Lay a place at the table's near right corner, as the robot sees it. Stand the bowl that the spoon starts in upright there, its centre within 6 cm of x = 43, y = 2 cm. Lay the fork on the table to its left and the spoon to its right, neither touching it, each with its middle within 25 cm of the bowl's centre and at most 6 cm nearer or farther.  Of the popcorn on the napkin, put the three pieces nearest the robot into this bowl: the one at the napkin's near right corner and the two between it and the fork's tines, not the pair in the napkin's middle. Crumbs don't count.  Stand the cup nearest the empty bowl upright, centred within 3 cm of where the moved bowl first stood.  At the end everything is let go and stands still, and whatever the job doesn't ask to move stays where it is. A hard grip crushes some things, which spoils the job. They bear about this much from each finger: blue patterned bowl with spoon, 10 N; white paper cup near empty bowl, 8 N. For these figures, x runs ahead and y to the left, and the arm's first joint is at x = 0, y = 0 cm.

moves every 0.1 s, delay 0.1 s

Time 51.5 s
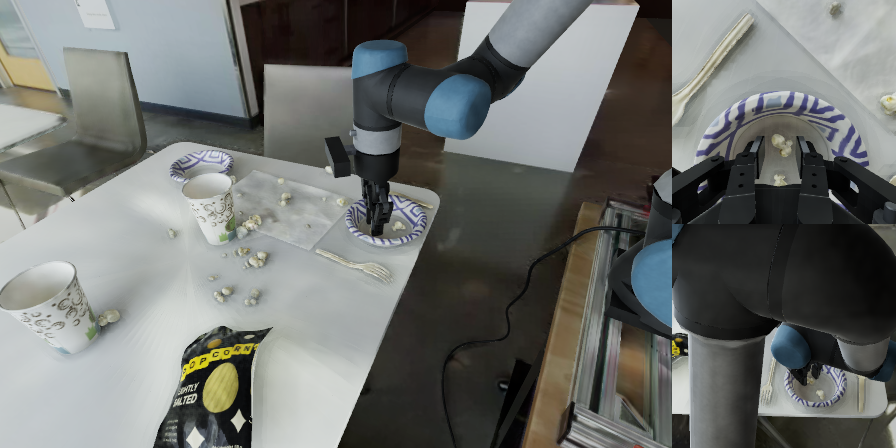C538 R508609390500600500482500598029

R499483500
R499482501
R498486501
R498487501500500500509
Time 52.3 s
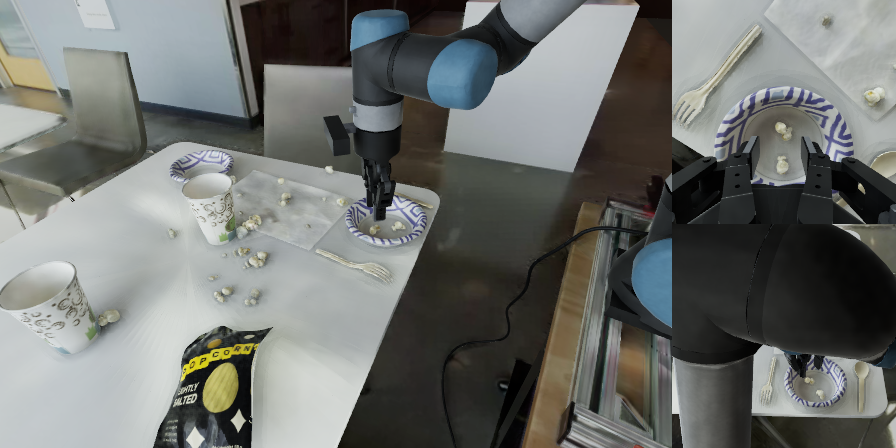C538 R509600389501600499482501598038

R499498501
R499498501
R498498501
R499498501
hold
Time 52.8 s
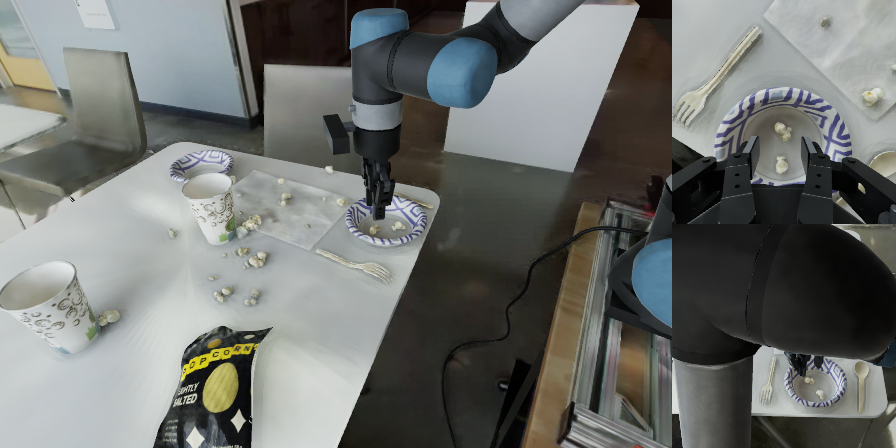C538 R508599390500600500482501598038

hold
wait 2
R490500515500504500500
R469501547500515500500
R453504577500524500500
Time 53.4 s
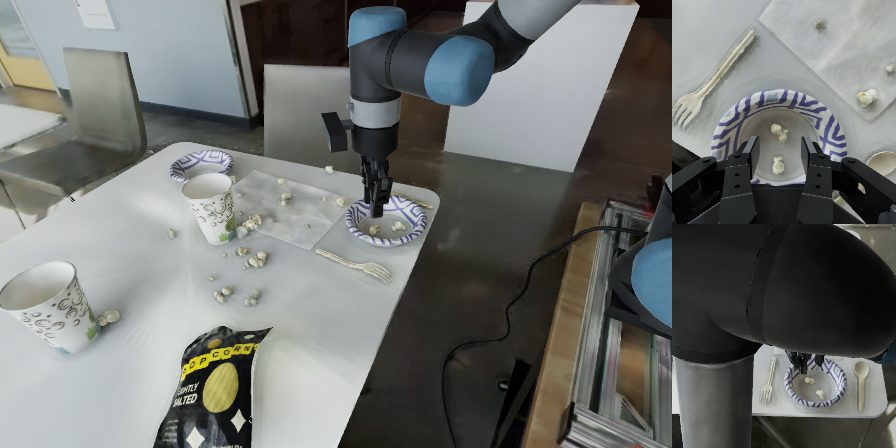C538 R506599393500600500485500599038

R458506573500523500500
R479505539500512500500
R495503510500504500500
hold
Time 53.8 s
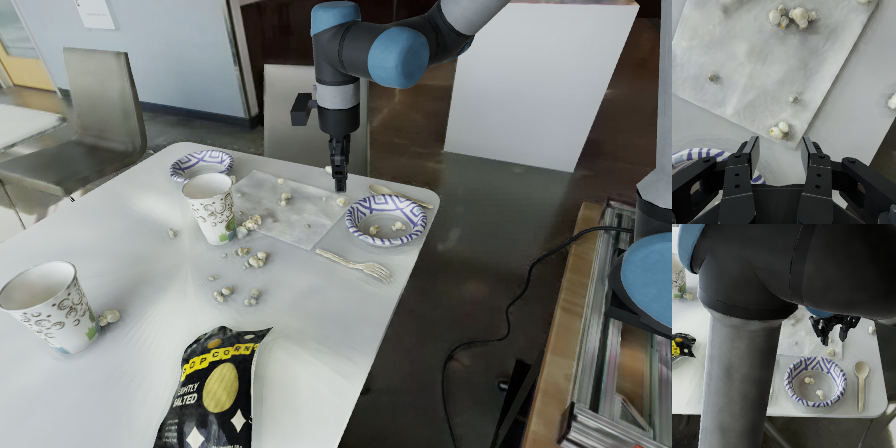C538 R494600413500600500507500600038

hold
hold
hold
R500507500
R499513500
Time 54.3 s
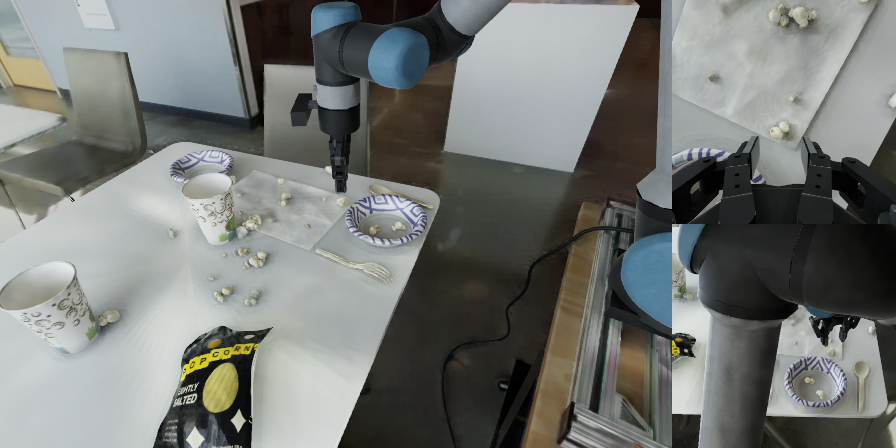C538 R494600413500600500507500600038

R498518500
R499513499
R500513499
R500514499
